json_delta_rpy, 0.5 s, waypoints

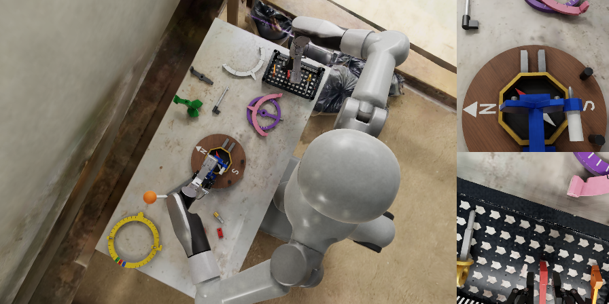R 233 -498 40, -9 24 -97, 94 34 0, 20. L 373 100 106, -6 -46 -89, -99 13 0, 33. Camera 256 127 1434, 6 -12 -99, -91 -42 0

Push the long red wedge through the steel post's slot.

{"right": {"position": {"x": -1.0, "y": 5.6, "z": -21.5}, "rotation": {"roll": -0.1, "pitch": 0.2, "yaw": -0.1}, "grip": 0.00}, "left": {"rotation": {"roll": 0.2, "pitch": -0.3, "yaw": -0.5}, "grip": 0.50}}
